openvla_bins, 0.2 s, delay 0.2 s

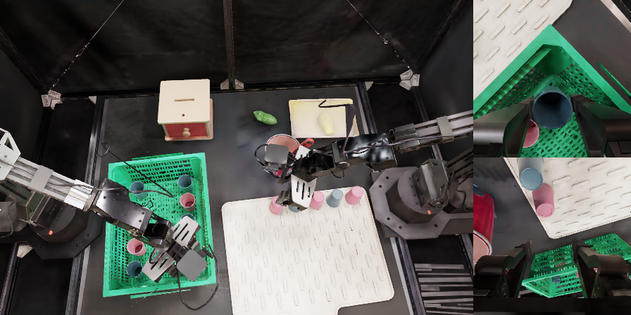R 107 86 890, -48 41 78, -19 82 -54, 52. L -112 251 859, 31 57 76, -61 73 -31, 37. Camera 968, -2 -44 -90

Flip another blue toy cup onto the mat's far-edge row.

125 124 117 115 103 151 255 133 109 118 131 174 108 152
